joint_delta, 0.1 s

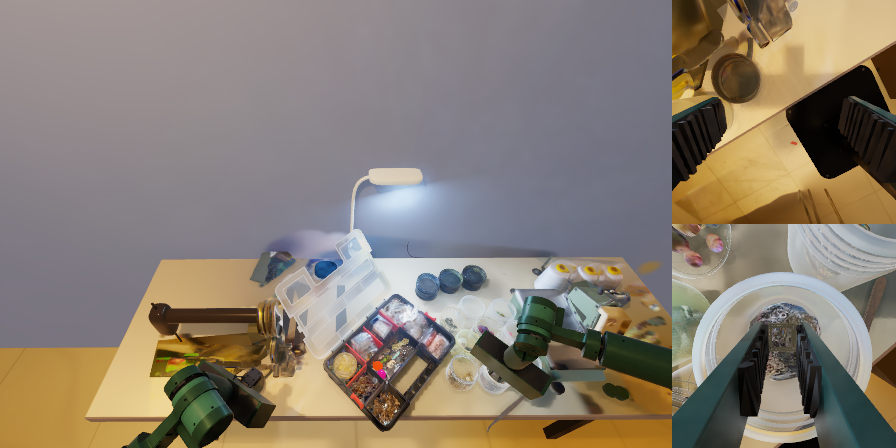R joints -73 52 37 -93 24 78 107, 372 -403 45, 18 -18 -97, -71 -70 0, 19. L joints 87 106 -60 -95 15 91 -13, 287 189 117, 22 -13 -97, -50 -86 0, 80. Torso joints 91. Base. Camera 58 -1 899, 71 1 -71, 1 -100 -1

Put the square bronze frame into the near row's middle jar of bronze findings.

R500500500500500500500513 B500500500
